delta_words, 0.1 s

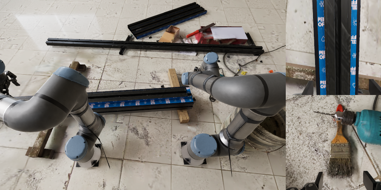R 439 938 739, 17 94 31, 87 0 -49, 67. L -736 722 467, 0 100 0, -8 0 100, 88. Camera 1021, -1 85 52, 100 2 0

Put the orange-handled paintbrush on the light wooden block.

R left 1 down 5 away 1 tipaway 0 open 1 L right 0 tipaway 0
